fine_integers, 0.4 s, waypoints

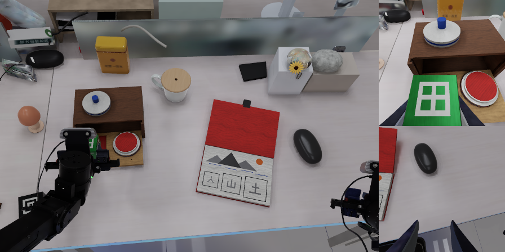R 233 -430 170, 63 -14 -77, -21 -98 0, 39. L 411 197 100, 87 -1 -50, -1 -100 0, 48. Camera 30 15 865, 49 -9 -86, -7 -100 7
23314,-43009,17001,28654,-3054,10447,3926,41079,19690,9997,27164,-176,15720,4801

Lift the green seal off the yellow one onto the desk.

23323,-43005,16979,28646,-3047,10435,4016,30194,18242,8149,25966,-3198,15101,328
